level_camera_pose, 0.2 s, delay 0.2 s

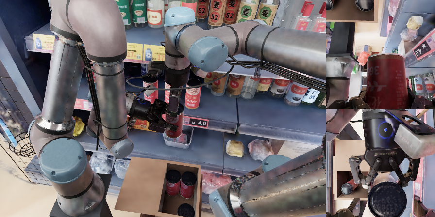R 43 501 556, 1 100 0, 17 -1 99, 88. L 49 573 557, 93 34 -11, 12 0 99, 66. Camera 373, 0 67 74, 100 0 0
R511625389501600500517499599088 L512643389593534489512500599066

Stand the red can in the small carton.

R510630390 L512643389593534489512500599025
